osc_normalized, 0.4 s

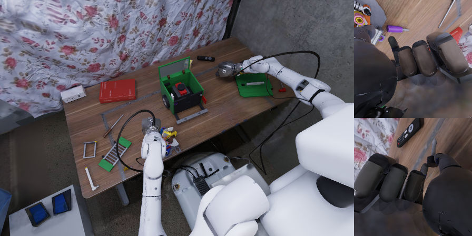R 716 -365 60, 76 -42 -49, -47 -88 4, 18, tips -60 -148 230, -61 -177 229, -25 -142 141, -5 -144 132, 11 -151 128. L 429 261 131, 1 16 -99, 100 5 2, 27, tips -70 146 215, -70 184 219, -35 149 126, -22 154 116, -3 163 109. Camera 30 341 963, 46 -23 -86, -45 -89 0

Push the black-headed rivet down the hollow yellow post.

[-0.258, 0.132, 0.048, 0.116, 0.093, 0.010, 1.00, 0.000, 0.000, 0.000, 0.000, 0.000, 0.000, 0.000, 0.000, 0.000, 0.000, 0.000, 0.000, 0.000, 0.000, 0.000, 0.000, 0.000, 0.000, 0.000, 0.000, 0.000, 0.37, 0.000, 0.000, 0.000, 0.000, 0.000, 0.000, 0.000, 0.000, 0.000, 0.000, 0.000, 0.000, 0.000, 0.000, 0.000]
